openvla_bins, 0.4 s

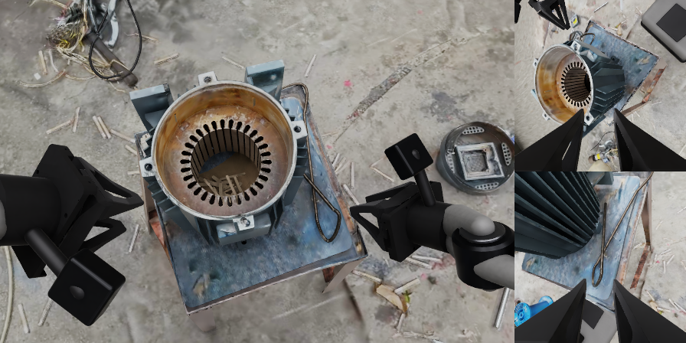R 151 51 624, -56 -12 82, 78 -40 48, 31. L -137 42 456, 53 10 84, -57 78 27, 34. Camera 713, 2 -28 -96

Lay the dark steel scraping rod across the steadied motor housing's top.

125 126 133 129 125 138 88 130 126 131 131 133 133 97
